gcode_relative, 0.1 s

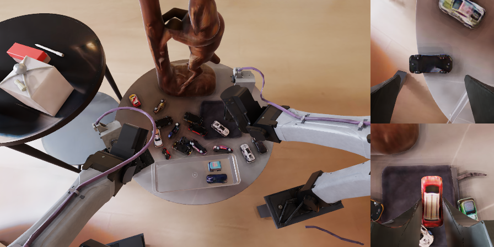R 345 -178 76, 79 -16 -59, -22 -98 -3, 26. L 239 193 63, 48 13 -87, 26 -97 0, 87. Camera 20 75 738, 42 -11 -90, -27 -96 0

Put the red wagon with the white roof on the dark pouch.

T1 G91 G1 X-0.2 Y-0.2 Z-7.7 A-0.1 B0.2 C-0.1 S0.0
T2 G91 G1 X2.2 Y0.6 Z-8.7
